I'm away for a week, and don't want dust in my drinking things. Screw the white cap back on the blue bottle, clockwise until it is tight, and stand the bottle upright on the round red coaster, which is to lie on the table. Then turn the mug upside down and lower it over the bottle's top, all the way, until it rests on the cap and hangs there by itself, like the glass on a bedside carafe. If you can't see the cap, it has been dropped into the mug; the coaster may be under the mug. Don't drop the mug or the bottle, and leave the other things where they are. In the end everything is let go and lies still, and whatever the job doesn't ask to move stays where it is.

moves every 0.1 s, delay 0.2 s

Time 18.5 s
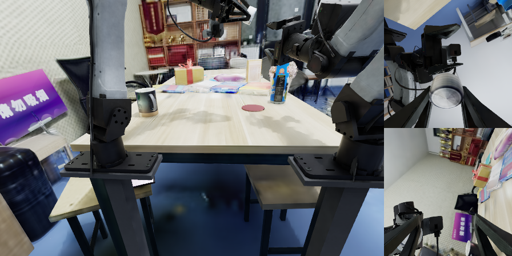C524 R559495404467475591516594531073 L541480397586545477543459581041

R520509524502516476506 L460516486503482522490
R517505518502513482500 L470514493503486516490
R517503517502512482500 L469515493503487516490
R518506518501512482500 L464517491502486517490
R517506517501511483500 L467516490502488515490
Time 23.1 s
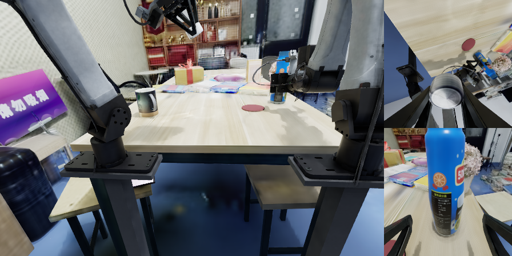C524 R589536428514519597599500486096 L501489380549586517523469592041

R503506519
R502506515
R502506512
R501505509
R501504508
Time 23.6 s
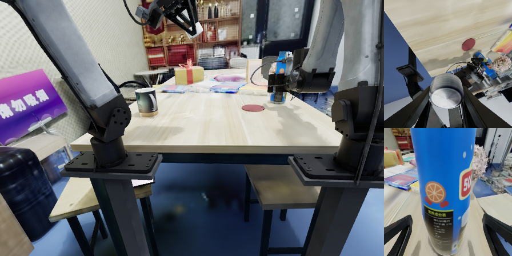C524 R590537437514518597599500486096 L501489380549586517523469592041

R501505508
R501504508
R501505506
R501504505
R500504502
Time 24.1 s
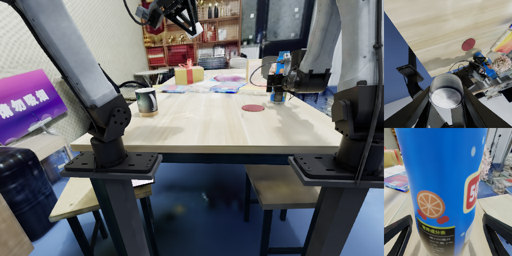C524 R591538441514518597599500486096 L501489380549586517523469592041

R500503501
R500503500
R500503500
R500503500
R500503500
R499503500
R499502500
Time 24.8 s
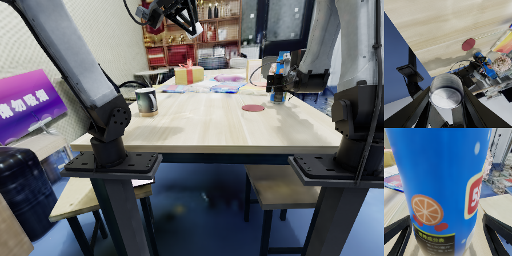C524 R591538441514518597599500486096 L501489380549586517523469592041

hold
hold
hold
R499500500501500500460
R499500500501500500460
